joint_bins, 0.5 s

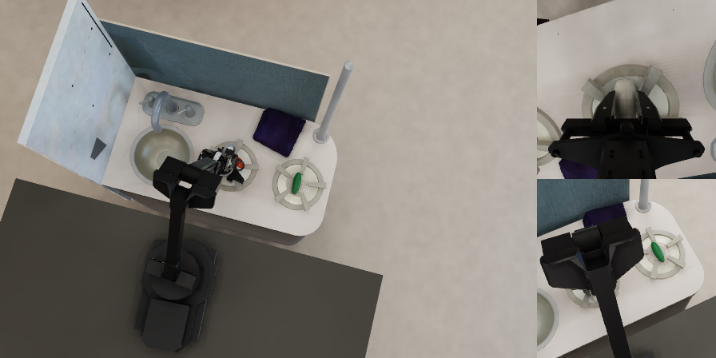R joints -10 30 39 0 20 9, 253 -43 36, -1 0 -100, 32 95 0, 23. Camera 39 -179 1296, 17 3 -98, 19 -98 1

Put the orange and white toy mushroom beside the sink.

133 111 129 128 143 134 51
